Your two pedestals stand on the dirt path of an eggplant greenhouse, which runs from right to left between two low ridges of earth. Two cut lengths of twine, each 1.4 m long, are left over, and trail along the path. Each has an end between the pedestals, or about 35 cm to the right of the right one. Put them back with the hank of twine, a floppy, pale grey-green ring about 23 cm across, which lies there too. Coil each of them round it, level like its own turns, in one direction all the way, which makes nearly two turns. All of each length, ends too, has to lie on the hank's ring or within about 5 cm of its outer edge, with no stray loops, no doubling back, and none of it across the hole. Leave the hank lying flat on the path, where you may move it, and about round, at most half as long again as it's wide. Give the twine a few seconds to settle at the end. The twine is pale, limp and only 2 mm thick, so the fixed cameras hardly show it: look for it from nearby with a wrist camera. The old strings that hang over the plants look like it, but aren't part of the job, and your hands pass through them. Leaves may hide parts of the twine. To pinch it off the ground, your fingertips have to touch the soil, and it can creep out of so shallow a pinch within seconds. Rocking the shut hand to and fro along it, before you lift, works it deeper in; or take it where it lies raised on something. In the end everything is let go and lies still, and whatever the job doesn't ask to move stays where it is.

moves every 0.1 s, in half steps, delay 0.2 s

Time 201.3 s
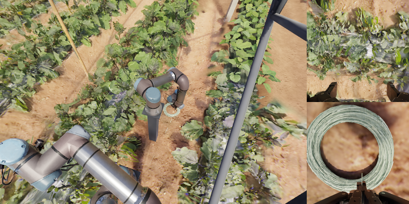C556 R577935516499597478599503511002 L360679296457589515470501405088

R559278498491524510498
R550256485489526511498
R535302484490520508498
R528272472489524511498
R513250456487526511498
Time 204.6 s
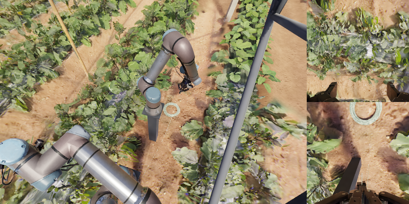C556 R570809488464587465589520460002 L360679296457589515470501405088

R638354607523512470498
R682258648534516455498
R637302614527512464498
R600344586520510473498
R620250610530514462498
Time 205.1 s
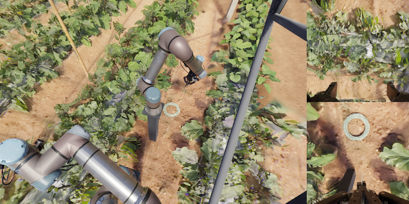C556 R588791502475594476589512457002 L360679296457589515470501405088

R591298585525512471498
R611166616538516455498
R582226588531512464498
R556286566524508473498
R545204571532512466498
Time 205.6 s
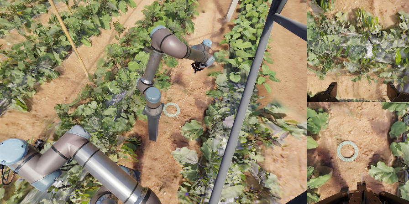C556 R605757517492599491588503452002 L360679296457589515470501405088

R527268552527508475498
R515176556536512465498
R505244541528508472498
R488214535531508471498
R485290523524506478498
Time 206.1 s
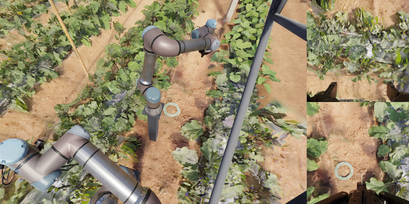C556 R612717527508599506585496447002 L360679296457589515470501405088

R478316515521504481498
R482378509515504488498
R487422505508502493498
R493456503505500496498
R495478504
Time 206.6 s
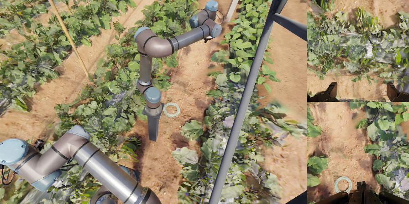C556 R611686530520596518582493444002 L360679296457589515470501405088

R497488503
R499494503
R499496503
hold
hold
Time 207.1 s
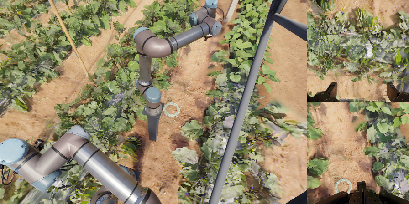C556 R610682531521596519582493443002 L360679296457589515470501405088

hold
hold
hold
hold
hold
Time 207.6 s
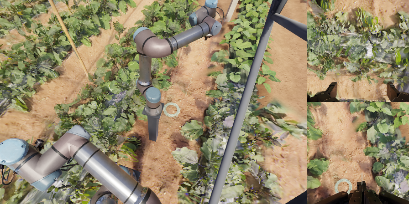C556 R610681531521596519582493444002 L360679296457589515470501405088

hold
hold
hold
hold
hold
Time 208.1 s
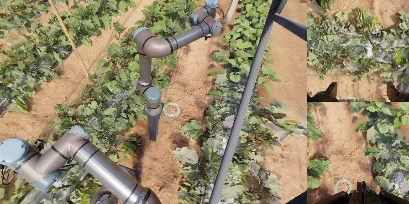C556 R610681531521596519582493444002 L360679296457589515470501405088

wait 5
R502490506
R503480514503502497498
R504470520
R504464526505502496498
R505460528505500496498
R505458528505500496498
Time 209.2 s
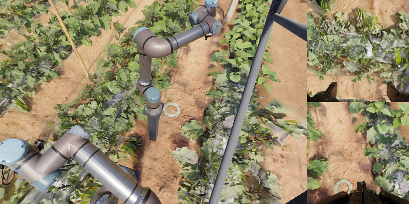C556 R610680532522596520582493443002 L360679296457589515470501405088

R502466523
R501466525505500496498
R501466525
R500464528
R501462530505500496498
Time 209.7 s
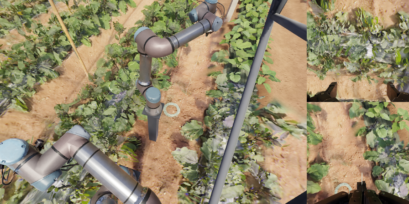C556 R611675536524595522582493443002 L360679296457589515470501405088

R500460532
R500460532
R500460532503500497498
R498460533
R498460533503500497498
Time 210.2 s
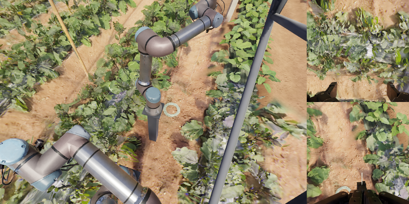C556 R611669540526594524581492442002 L360679296457589515470501405088

R496460534
R495460532506500498498
R495460532
R493460533
R491460533504500499498
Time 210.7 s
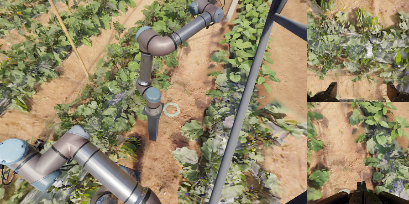C556 R611664545527593525581492442002 L360679296457589515470501405088

R490462534
R490462534503500497498
R490462534
R490462534503500497498
R488464535
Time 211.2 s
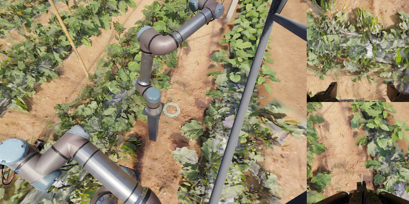C556 R610658550528592527581492442002 L360679296457589515470501405088

R488464535504498499498
R485464534
R483464534
R483466534504500499498
R483466534
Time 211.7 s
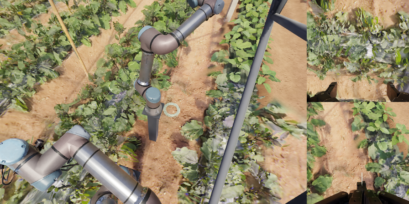C556 R608653555529592528581492442002 L360679296457589515470501405088

R481468535
R479470534
R477472535504500499498
R475472535
R475472535
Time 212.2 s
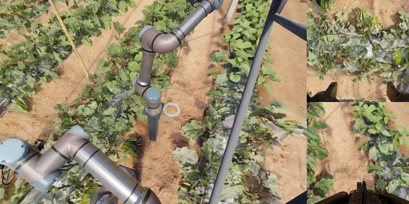C556 R606648560529591529581493442002 L360679296457589515470501405088

R475474535
R482480526
R488486518
R491492510
R495494504
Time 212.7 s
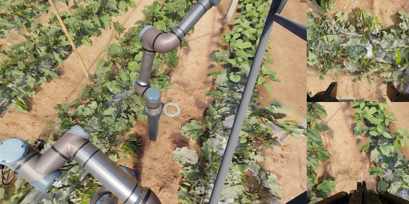C556 R603644565530590531581493442002 L360679296457589515470501405088

R496496501
hold
hold
hold
hold
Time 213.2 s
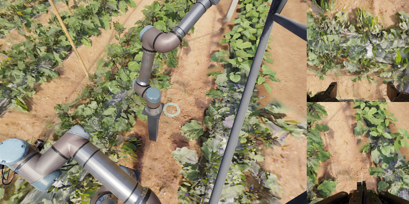C556 R602643566530590531581493442002 L360679296457589515470501405088

hold
hold
hold
hold
hold
hold
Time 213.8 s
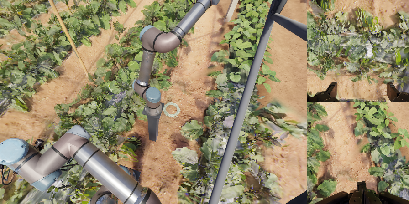C556 R602643566530590531581493442002 L360679296457589515470501405088

hold
hold
hold
hold
hold
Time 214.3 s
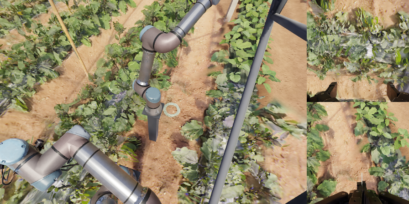C556 R602644566530590531581493442002 L360679296457589515470501405088

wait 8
R499512496499502503498
R498522490
R497534486498504505498
R495540482496504506498
R495544481496506506498
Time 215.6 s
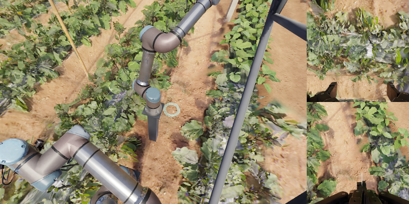C556 R602644565529591530581493442002 L360679296457589515470501405088

R495546481494506507498
R496546478494506507498
R496542480495506504498
R492542486495506504498
R487542490496504506498
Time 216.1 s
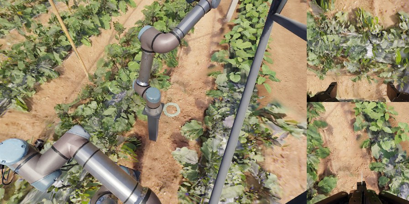C556 R601651563527592527580495440002 L360679296457589515470501405088

R483544496496504506498
R480546499496502506498
R477546501496502506498
R477546501496502506498
R475546501496504506498
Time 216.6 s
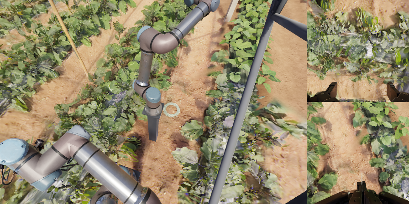C556 R599657561525594525578495438002 L360679296457589515470501405088

R479540502496504506498
R476538505498502505498
R475536508498502505498
R472536511
R469538514498502505498
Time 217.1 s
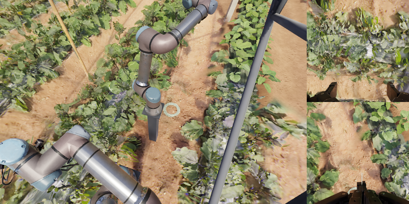C556 R596663561523595523577497437002 L360679296457589515470501405088

R467538515
R467538515498502505498
R467538515
R473532513
R473532513498502505498
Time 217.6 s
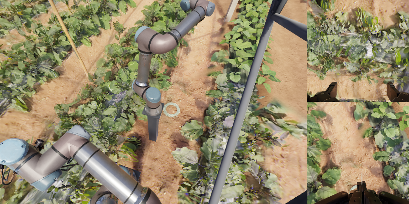C556 R591669563521595522577498436002 L360679296457589515470501405088

R470532512
R468532512
R466534513498502505498
R466534513
R465534514
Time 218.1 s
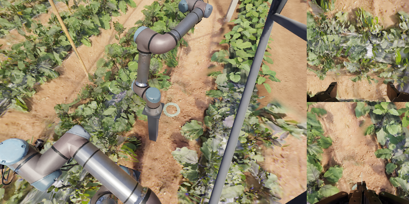C556 R587673565519596521576499435002 L360679296457589515470501405088

R464536512498502505498
R469530510
R469530508
R468530506499502503498
R465532505499502503498
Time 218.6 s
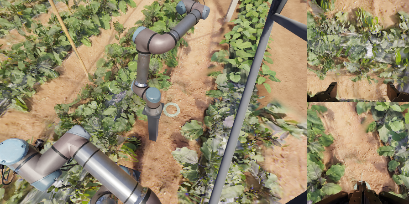C556 R582678567517597520576500435002 L360679296457589515470501405088

R464534506497502503498
R463536504498502505498
R463536504
R463536504498502505498
R467530504
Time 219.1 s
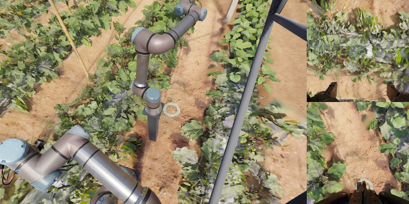C556 R577683568515597519575501434002 L360679296457589515470501405088

R468530502
R468530500497502503498
R464532497
R464534495497504503498
R464534495
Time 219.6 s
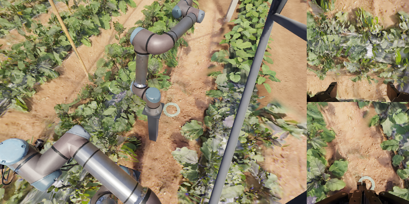C556 R572687568513598518574502433002 L360679296457589515470501405088

R464534495497504503498
R462536496
R468530495497502503498
R467530493
R469530491498502505498
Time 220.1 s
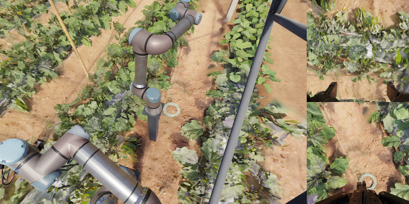C556 R567692567512598516573502432002 L360679296457589515470501405088

R467532487
R464534486498502505498
R464536486
R464536486497502503498
R464536486497502503498
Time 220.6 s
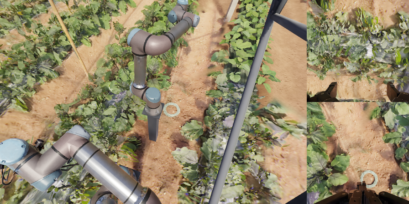C556 R562697566510598515572503431002 L360679296457589515470501405088

R470530488
R471530486497502503498
R470530484
R471532481497502503498
R469534480495504504498
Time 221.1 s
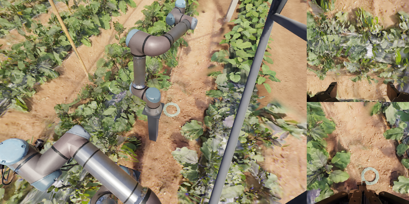C556 R557702564509599514572503430002 L360679296457589515470501405088

R468534478495504504498
R468534478495504504498
R470534477
R473530480
R474532478497502503498
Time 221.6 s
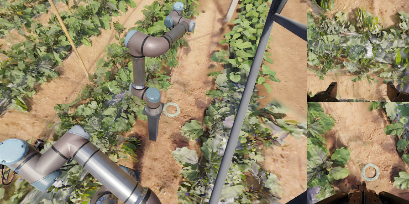C556 R553706561507599511570503429002 L360679296457589515470501405088

R476532477
R475534475497502503498
R475534473497502503498
R474534472497504503498
R476534471497504503498
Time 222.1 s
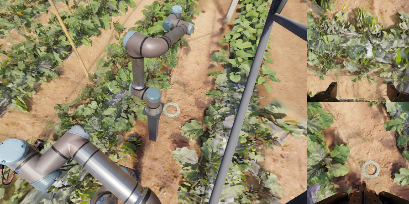C556 R549711557506599510570503428002 L360679296457589515470501405088

R476534471495504504498
R477530475
R479530474
R480532471496502501498
R481532469
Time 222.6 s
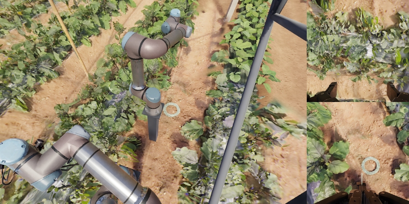C556 R546716553504600508568503427002 L360679296457589515470501405088

R483534468496502501498
R483534466496504501498
R483534466494504502498
R484534465495504504498
R486532469497504503498
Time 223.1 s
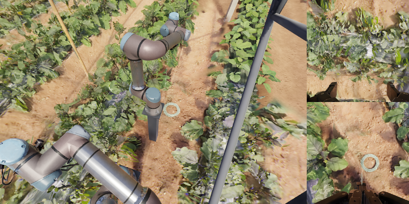C556 R543720548504600506567502426002 L360679296457589515470501405088

R488532468497504503498
R490532468
R491532465496504501498
R493532464
R492534462494504502498
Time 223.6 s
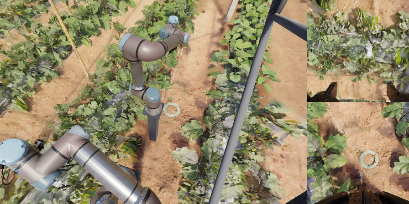C556 R541725544502600505566502425002 L360679296457589515470501405088

R492534462494504502498
R492534462494504502498
R493530466
R495530465
R499530464496504501498
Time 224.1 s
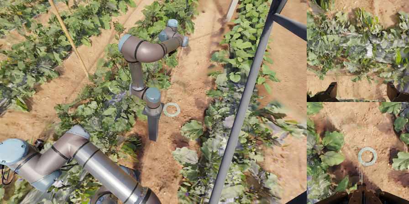C556 R540730538501600502565501424002 L360679296457589515470501405088

R501532463
R500534461496504501498
R500534461496504501498
R500534461496504501498
R502534461494504502498
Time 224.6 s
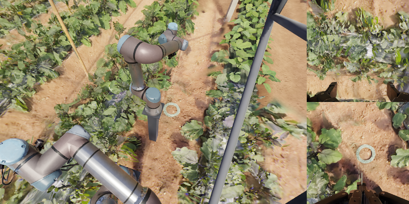C556 R539734533501600501563500422002 L360679296457589515470501405088

R501530465496504501498
R503530464496504501498
R505532464496504501498
R507532463496504501498
R509534462496506501498
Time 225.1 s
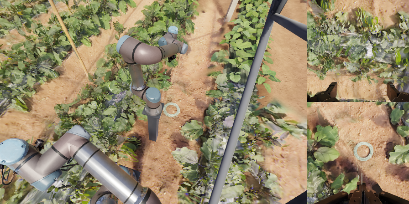C556 R539739528500600499561499421002 L360679296457589515470501405088

R509534462496506501498
R509534462496506501498
R509534462496504501498
R508530465496504501498
R510530466496504500498
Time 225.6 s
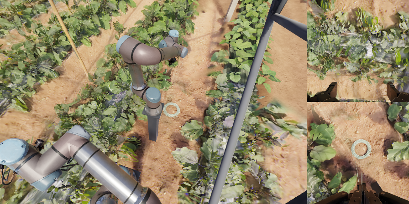C556 R541743522499600497559498419002 L360679296457589515470501405088

R513530467496504500498
R515532466496504500498
R517532466496504501498
R519532465496504501498
R519534465496506501498
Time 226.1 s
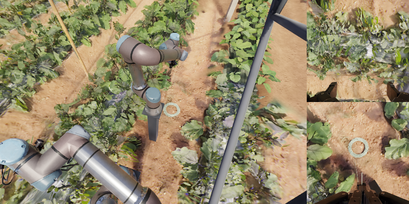C556 R542748517499600495557497418002 L360679296457589515470501405088

R519534465494506502498
R516530468496504500498
R517532467496504500498
R518532469496504501498
R520534469496504501498
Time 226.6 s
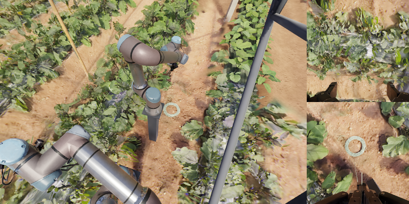C556 R545752512498600493555495417002 L360679296457589515470501405088

R523534470496506501498
R524534469496506501498
R524534469496506501498
R524536469494506502498
R521532472496504501498
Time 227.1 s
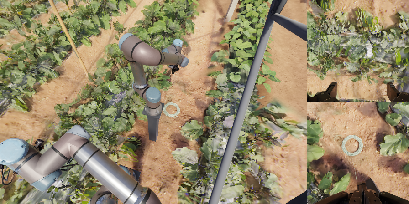C556 R548757508498600492553494416002 L360679296457589515470501405088

R524532473496504501498
R525532475496504500498
R527534475496504500498
R528534474496506500498
R528534474496506501498
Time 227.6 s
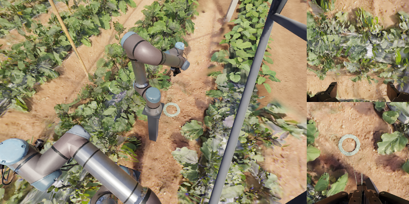C556 R552761504497599490551493414002 L360679296457589515470501405088

R529534476496506501498
R529534476496506501498
R525532477
R526532479
R529532480498504501498
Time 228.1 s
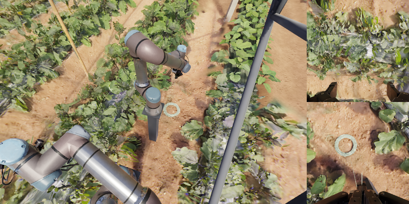C556 R557766500497599488548491413002 L360679296457589515470501405088

R531534481
R532534483498506501498
R534534483498506501498
R534534483496506501498
R534534483496506501498
